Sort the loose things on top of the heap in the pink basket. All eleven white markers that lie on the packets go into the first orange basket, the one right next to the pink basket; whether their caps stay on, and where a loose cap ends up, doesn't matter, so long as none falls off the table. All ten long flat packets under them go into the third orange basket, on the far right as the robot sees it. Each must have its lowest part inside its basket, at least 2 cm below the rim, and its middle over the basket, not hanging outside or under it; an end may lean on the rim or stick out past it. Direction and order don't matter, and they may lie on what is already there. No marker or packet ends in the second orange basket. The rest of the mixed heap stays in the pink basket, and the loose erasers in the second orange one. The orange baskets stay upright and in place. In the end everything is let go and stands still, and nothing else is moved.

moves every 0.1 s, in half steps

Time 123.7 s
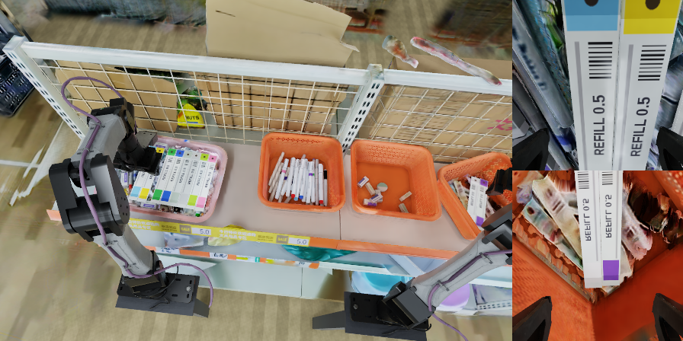C562 R678699331502600506590501456067 L423706353500600498599499483074

R504472503505496493500 L500506496500498500471
R504474503505498493500 L500506496500498500471
R504476503505498493500 L500506496500498500484
R504484503 L500506496500498500495
R502494502 L499506494498500500495
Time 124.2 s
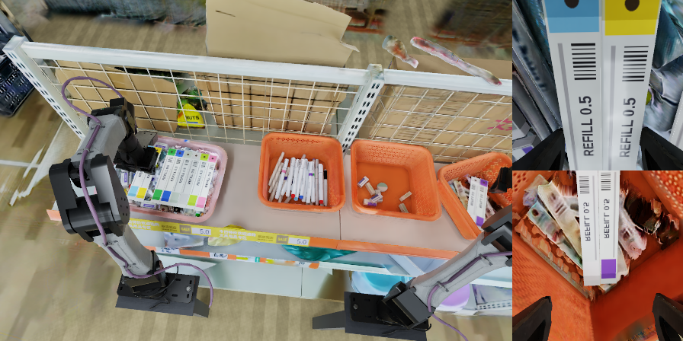C562 R679695331504600509590500457067 L423706353500600498599499483051

L501506494498500500495
R500506500 L501486494498500498505
R500506500 L499472494
R500506500 L500462496
R500506500 L502452496
R498506500 L502450502
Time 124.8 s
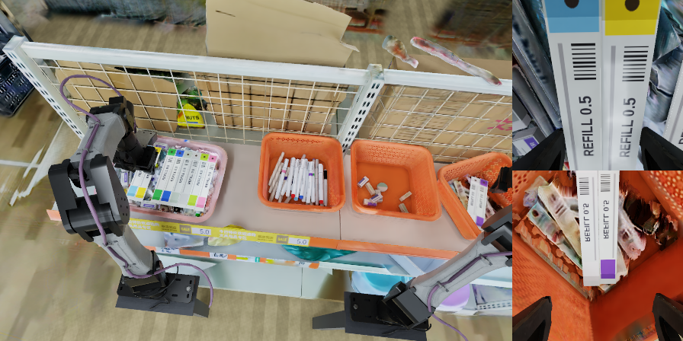C562 R679695331505600509590500457067 L423704352501600497599499483051

R498506498 L502452502
R498506498 L502454500
R498504498 L500454500
L500454502
L500454502
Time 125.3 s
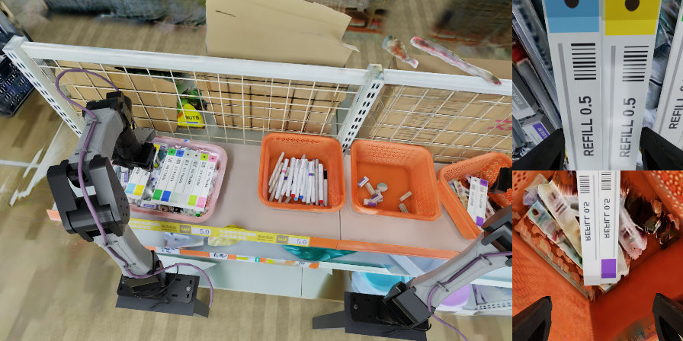C562 R679695331504600508590500457067 L423700352501600496599499483051

L502460502
L502466500
L502470500
L500470502
L500470504
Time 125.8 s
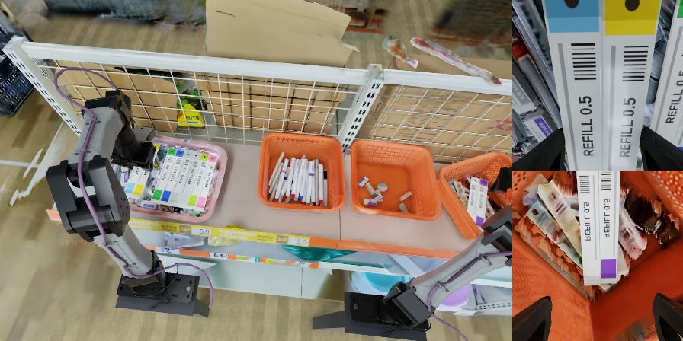C562 R679695331504600508590500457067 L423699352501600495599498483051

L500470504506500501500
L500474504506500501500
L500480502
L500488500
hold
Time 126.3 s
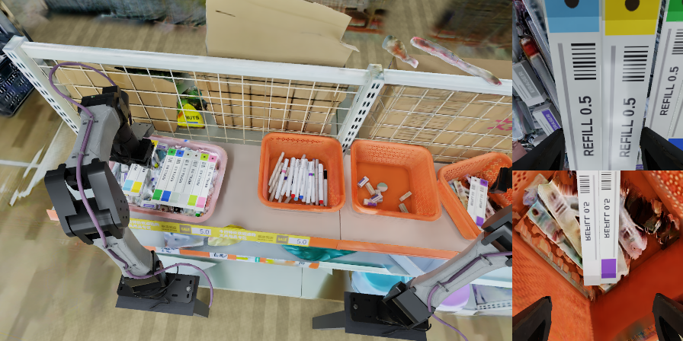C562 R679695331504600508590500457067 L423695352500600498599499483051

hold
hold
hold
R472496503509498509515 L528496501501496488500
R444490507520498518515 L556490499501494476500
R421482510529496523508 L580486498502490464500
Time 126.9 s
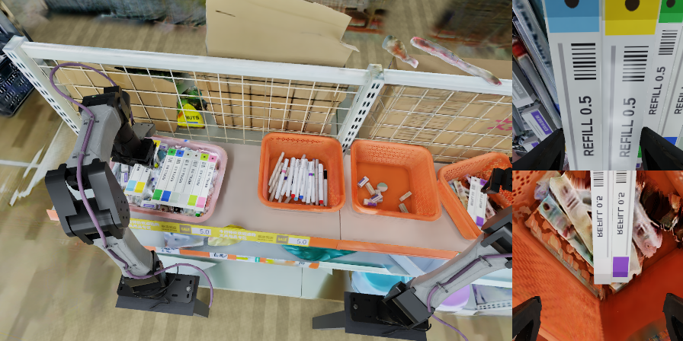C562 R673697330498599512590507458081 L427695352506600498599494484051

R413466517537496524500 L597480498503488455500
R414462523541496523500 L600478498502486451500
R412466525543494525500 L604478497500486450500
R410472525542494527500 L606480495500486450500
R411472527542494527500 L608484495498486450500
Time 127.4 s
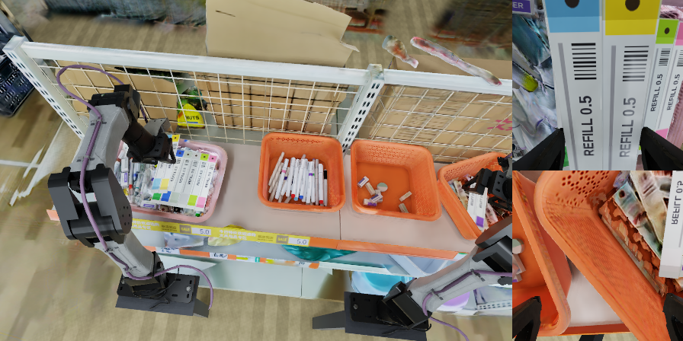C562 R655692331481593532588531463081 L445690352532595501594469489051

R411470529544494527500 L608486493498486448500
R409468529544494527500 L606486497498484448500
R409466529546494529500 L605484501500484448500
R409464529546494529500 L605480505502484447500
R405464532546492529500 L606478507504486447500
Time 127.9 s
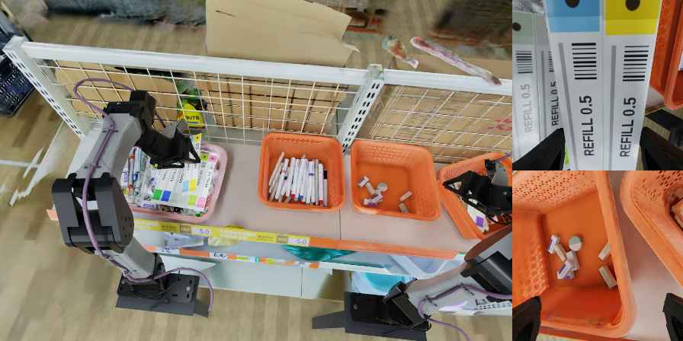C562 R638689332466579551581552474081 L463687350556583503583444496051

R403462532544492529500 L604478510503486445500
R403462532544492531500 L604476512503486445500
R405462530544494531500 L604476514503484445500
R407462527544494531500 L604474514502490447500
R407460527544494531500 L603472516502496449500
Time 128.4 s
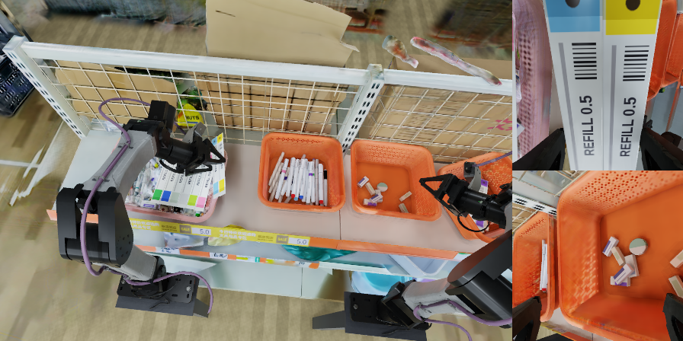C562 R619685334451558565570570490081 L482685349576564507564423502051

R409460527536492532500 L601472518500506454500
R409460527528488533500 L601474516499512456500
R410464525516484534500 L600478512497516458500
R410468521506482534500 L600490510493518459500
R409472517498480534500 L598492508491518461500
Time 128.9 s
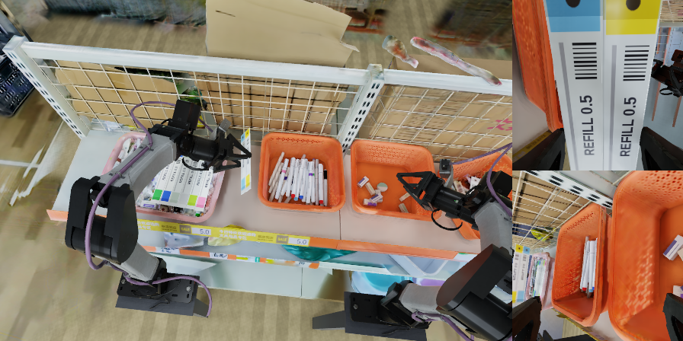C562 R600682337436541565556583503081 L501680349589546499546411499051

R407476513496480535500 L597492506493518461500
R407478511494480535500 L597490504493520461500
R406478509492480535500 L595490505493520461500
R407476511492480535500 L595488505495520460500
R409474513494480535500 L593486505495520460500
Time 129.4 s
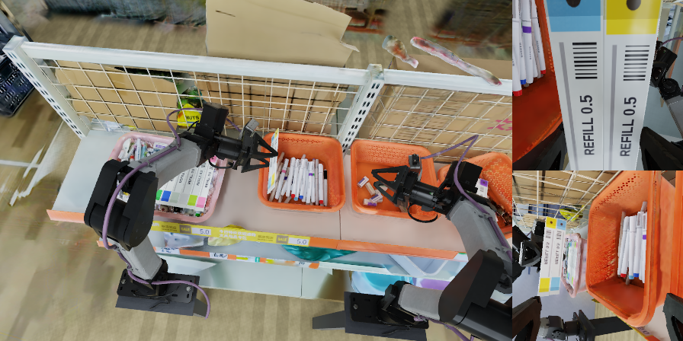C562 R581680337421531553538592502081 L520679349595527487527404501051

R409474513494480535500 L593484503497522460500
R411470517496480535500 L593482503499522460500
R411468517496480533500 L591480501499522460500
R412464519498480532500 L589474499501522460500
R410464521498480532500 L559466503506516469500
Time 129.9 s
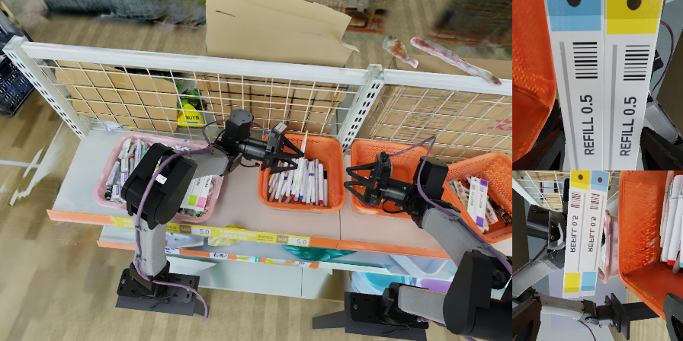C562 R563680338410518539518598498081 L538680349596507474509401507051

R410468523498480534500 L529464503511510476500
R412466525500482532500 L506468499512504484500
R418462524503486528500 L498482504511502489500
R440458519509492521500 L498492504509502491500
R452460522514500512500 L498496504509502493500
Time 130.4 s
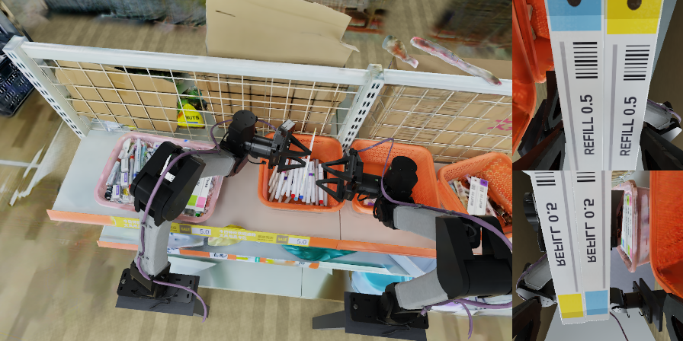C562 R546679339404505526502600491081 L540675348596501471502400504051

R460468523513504506500 L498500504507500495500
R459478525511506505500 L499504506
R463484529508506503500 L499506506
R472486532508508503500 L500506504
R481484528510508501500
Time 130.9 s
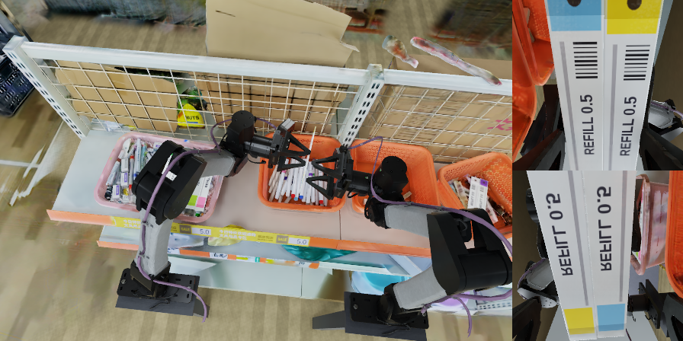C562 R540677340403503525501600492081 L540676348596500471501400502051

R483486526510508501500
R481488524510506501500
R477488525508506501500
R477490525508506501500
R481490524508506501500
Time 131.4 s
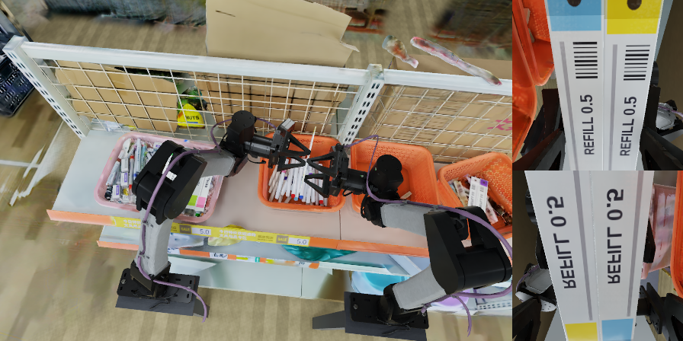C562 R537676341403502525501600493081 L540676348596500471501400502051

R487492522508506501500
R491492521508506501500
R492492521508506501500
R494490519508506501500
R494490519508504501500
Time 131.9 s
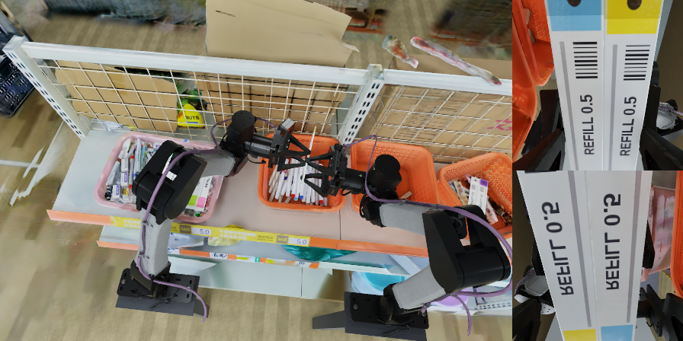C562 R536676342404503526501600493081 L540676348596500471500400501051

R494490517508504501500
R494490515508504501500
R495492509506502501500
R498496504
hold
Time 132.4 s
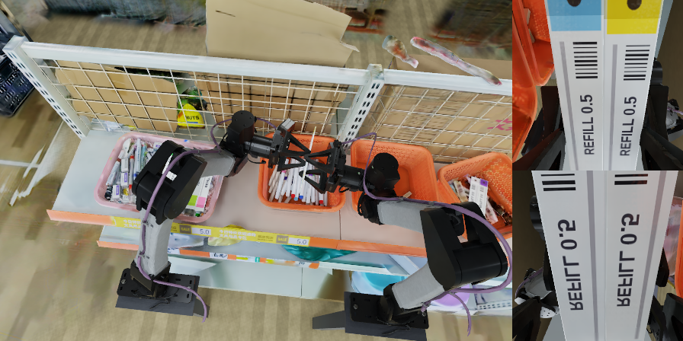C562 R535675344404501528500600496081 L540676348596500471501400501051

hold
hold
hold
hold
R500500500498500500463
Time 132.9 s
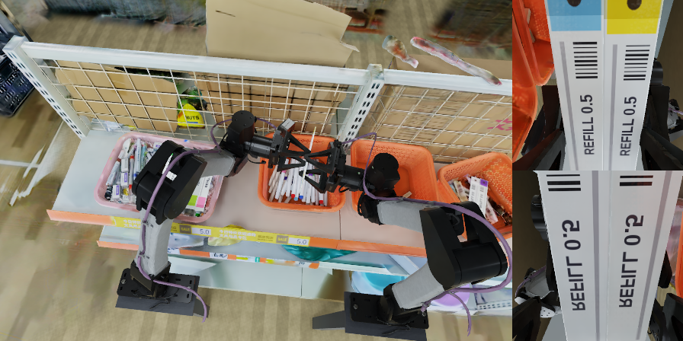C562 R535675344404501528500600497073 L540676348596500471501400502051

R500500500498500500463
R500500500498500500481
R500498500500500500494
R500498500500500500494
R500498500500500500494
R500498500500500500504 L500502498500500500518
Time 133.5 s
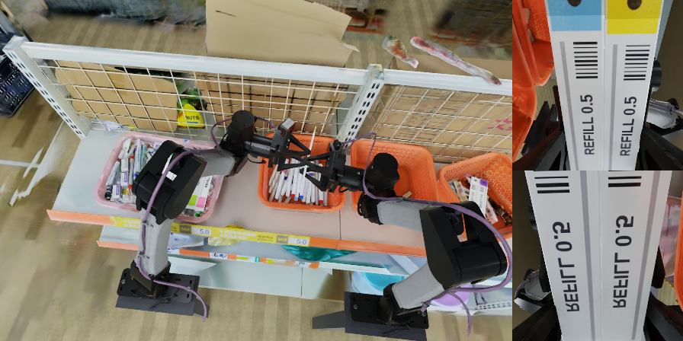C562 R535676344404501528500600496051 L540675348596500470500400501054

L500502498500500500518
L498502498500500500512
hold
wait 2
R519498494503504494500 L472502505501494510500
R539500489505508487500 L447504512502488518500
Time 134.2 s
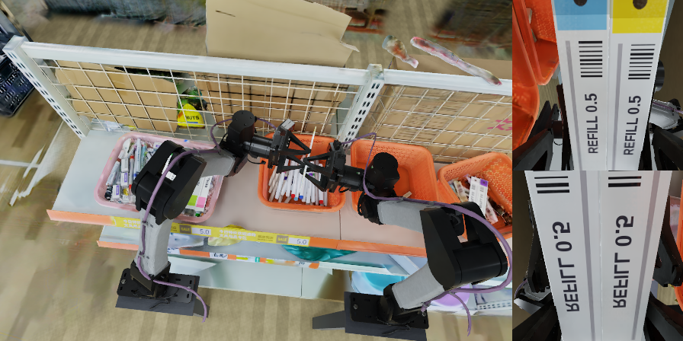C562 R536675344404502529501600496051 L539677348596502471503400502068

R557500485508512483500 L421504514503482528500
R566510482508514479500 L407498513508480531500
R566528478501512478500 L404510504506480535500
R566538476499510476500 L405528493503482538500
R566540476497510476500 L404536490501482540500
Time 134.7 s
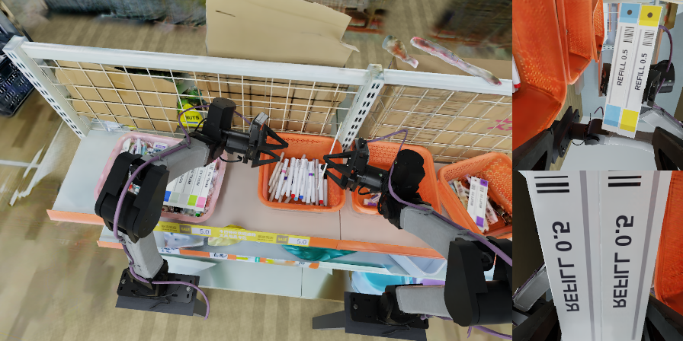C562 R550672344409510541513599504051 L522675352597520486520402497068

R563538474497508476500 L402534488501482540500
R561536474499508478500 L402526488501480540500
R562530476499506478500 L402520488503482538500
R562522478504506479500 L402518486503482538500
R560514481506506479500 L402518488503482538500
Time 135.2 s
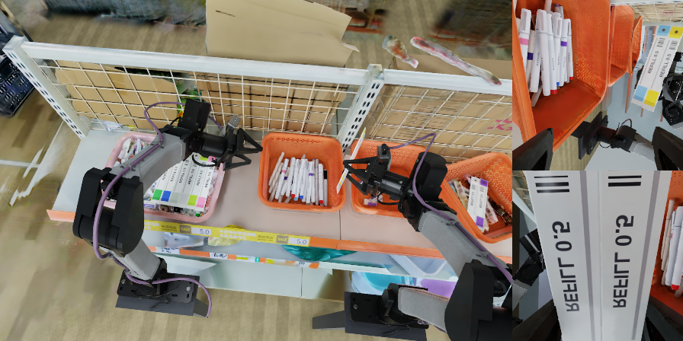C562 R564676343417522551527596503051 L504680352591542500542409499068

R558512479506504479500 L402516488505482538500
R558512479506504479500 L402516488505482538500
R558510479506504479500 L404518486503490542506
R558512477506504481500 L403520484500496546506
R556510479506506481500 L406520485496504551500
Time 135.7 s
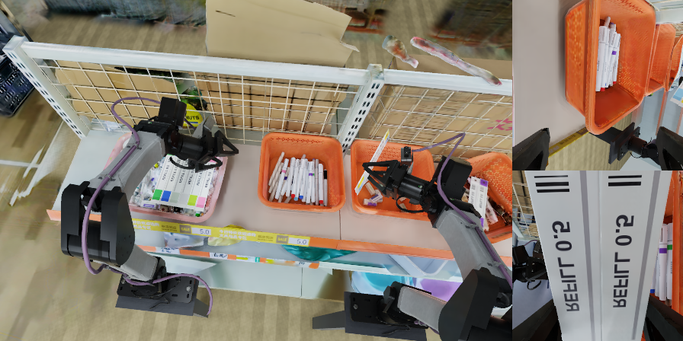C562 R578677342425531559540591504051 L486683353577563510563422501073

R556510479506506481500 L406518485497510555500
R558508481508506479500 L405526481493514557500
R560508483508508479500 L402538476487514560500
R561508485508508479500 L400538474487514560500
R559512485506508479500 L398534474487514560500
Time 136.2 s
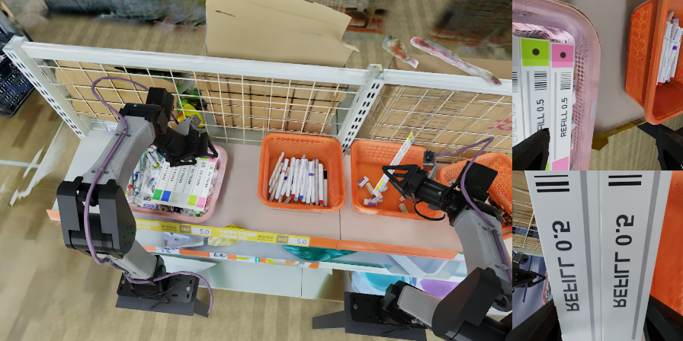C562 R592677340436536567553585504051 L470687353553585508585447495073

R559512487506508479500 L396528476489514560500
R559514489504510479500 L395526481489512560500
R559518489496506480500 L395526481489512560500
R561520489488504481500 L395524483489512560500
R561522489479502480500 L395524483489512560500
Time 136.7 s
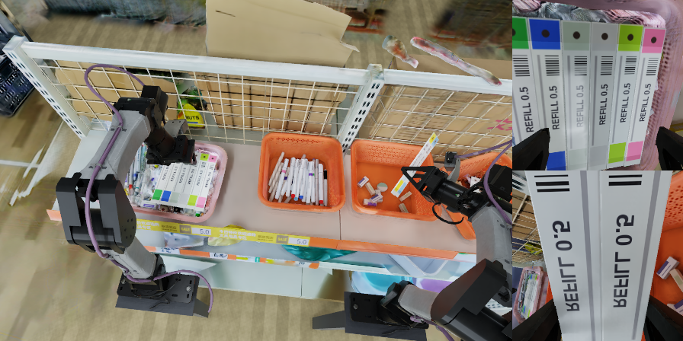C562 R606678341447544572565576501051 L453692352521598504597480488073

R558526483474500481500 L393522485489512560500
R554530477468500482500 L400532486490508552500
R553532475466500482500 L408544485489506544500
R551534472464500482500 L430550484489504529500
R553534471462500483500 L450546490492502519500
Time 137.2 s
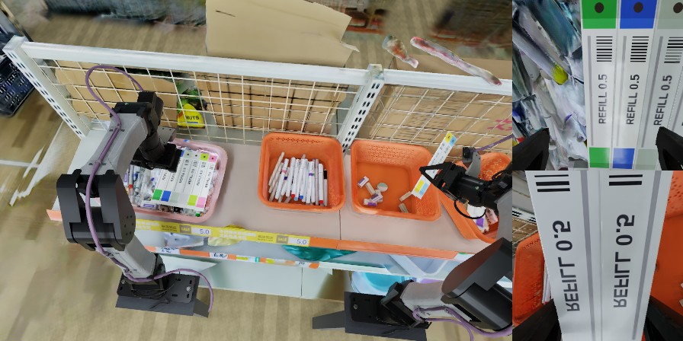C562 R619680340458562566576564488051 L438698351496600501599504484073

R553534471462502483500 L471532495495502511500
R555534471462502484500 L482522498497500506500
R555534471462502484500 L487518495
R557534471460502485500 L489518491494498503500
R557534473460502485500 L491520489492498503500
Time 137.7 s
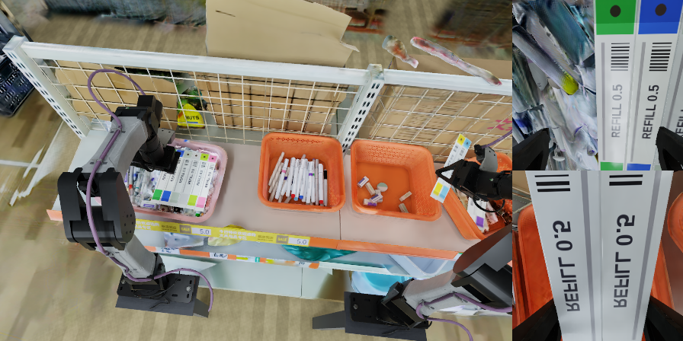C562 R633683339471579554584548475051 L436701352493600503598507482073

R555532471462502484500 L490520487492498503500
R557532469462504484500 L490526487492498503500
R556532467462504486500 L492528487492496501500
R559532469460504487500 L493526489492496501500
R559532469460504487500 L493520489492496501500
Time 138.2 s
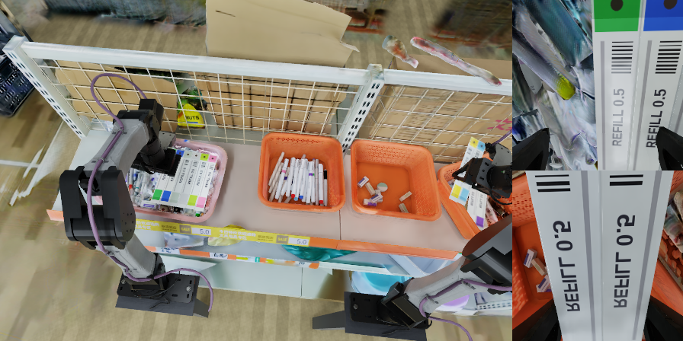C562 R647685339485591539589529466051 L436704351493600502598507482073

R557532469460504485500 L493516489494496503500
R554532467460504485500 L493512489494496503500
R556532467460504487500 L492510487492496501500
R556532467462504486500 L493508489492496501500
R556536467465504490500 L492508487492496501492
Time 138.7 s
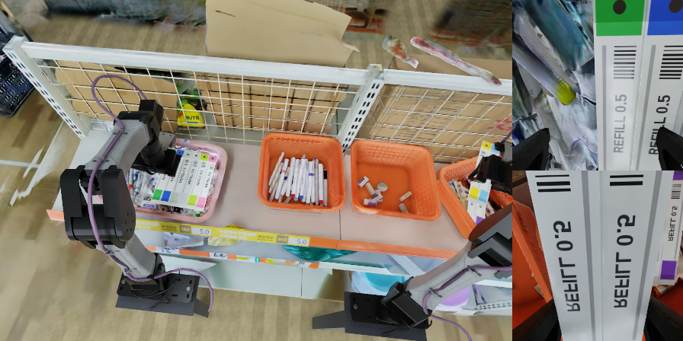C562 R660688338500597523591509459051 L436705352493600502598507482072

R556538465467504492500 L495508489494498501492
R556540465473502497500 L495506489494498503486
R554542465478502501500 L495506489494498503491
R548546468482500504500 L497506490494498501486
R545548472485498506500 L497506492496498500490
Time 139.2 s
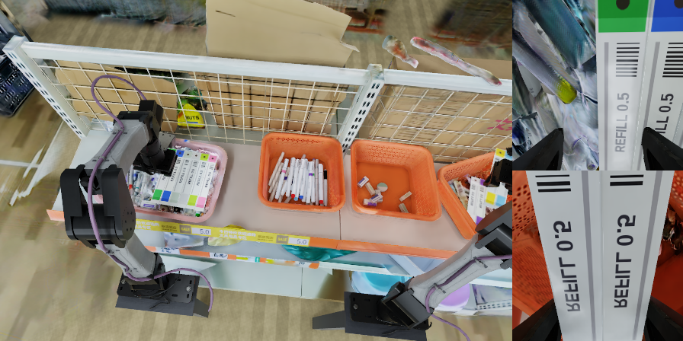C562 R674693335508599513590499456051 L435705351493600501598507482051

R538556477487498510500 L497506492496498500486
R534562480487498510500 L497506494496498502491
R518580480484498514500 L497506494498500502486
R506594481480498515500 L498506496498500502491
R496598484480498515500 L498506496498500500486
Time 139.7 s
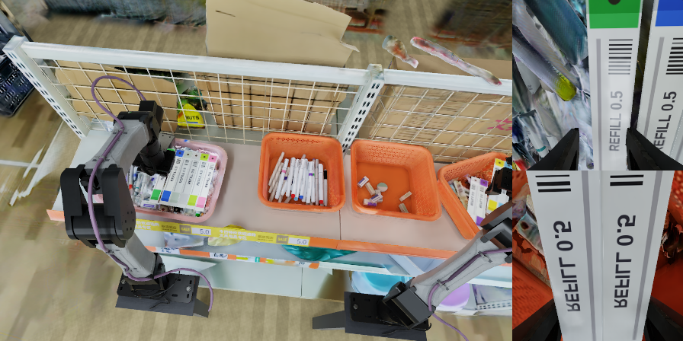C562 R680704334505600507590499456051 L435705351493600500598507483030

R492592485481498512500 L498506498498500500491
R488572485485498512500 L498506498498500500495
R486560484487498512500 L498506500
R482556484489498511500 L498506500
R480556482489498511500 L500494500
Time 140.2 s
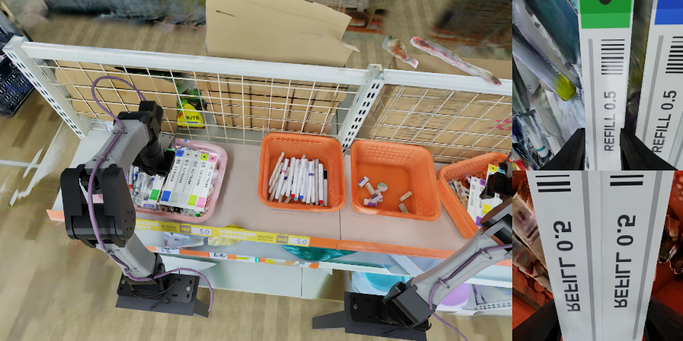C562 R682712334505600504590497456051 L435705350493600500598507483023

R477554481489498511500 L502486500
R480550482491498511500 L502480500
R480546484491498511500 L504474500
R480540484491498511500 L504474502
R480542482492498513500 L509472507503500494500
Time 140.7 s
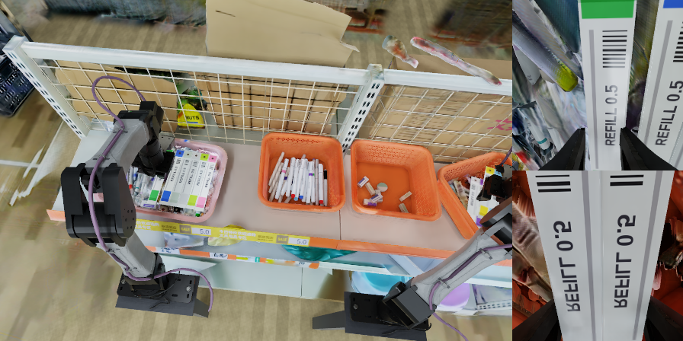C562 R682715334506600504590497456051 L434705349491600496598508483023

R477546481490498513500 L512470513506500485500
R476552481490498513500 L514468518506500479500
R476550481490498513500 L519468520508502479500
R476544481490498513500 L523470521508504483500
R476536481490498513500 L524474517510506487500
